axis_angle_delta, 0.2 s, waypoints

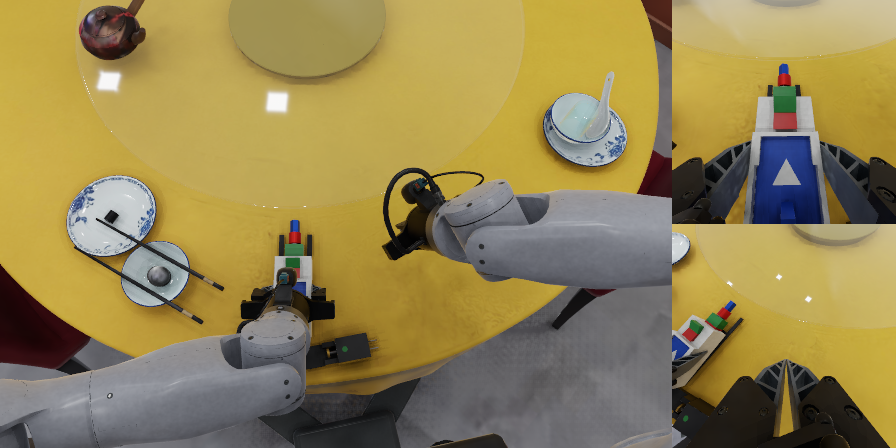R 376 -144 119, 43 18 -88, 40 -92 0, 0. L 327 49 35, 58 -10 -81, -18 -98 0, 62. Camera 104 19 856, 37 -7 -93, -19 -98 0

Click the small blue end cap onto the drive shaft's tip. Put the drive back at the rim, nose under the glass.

left position: 0.8 -0.1 -1.0; rotation: 0.08 1.00 0.05 1.0; gripper: 5.0
